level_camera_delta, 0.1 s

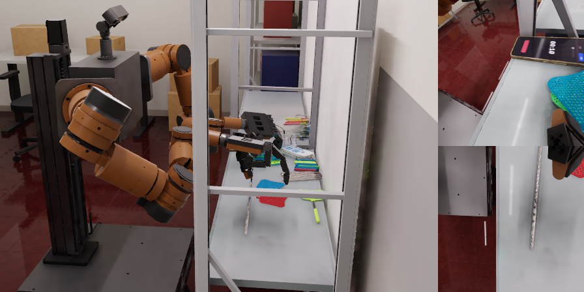R 140 707 1614, 0 100 0, -69 0 72, 112, tips -95 -59 161, -150 -177 144, -125 -198 142, -37 -90 43, -19 -109 35. L 189 814 2173, -22 92 31, 57 -14 81, 107, tips -93 60 159, -145 173 146, -121 195 144, -37 90 43, -19 109 34. Camera 851, 0 34 94, 100 0 0

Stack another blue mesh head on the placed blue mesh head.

R500500500500500500499i499499500m500500500r500500500l500500500 L502500500502503499499t500500500i500500500m500500500r500500501l500500501
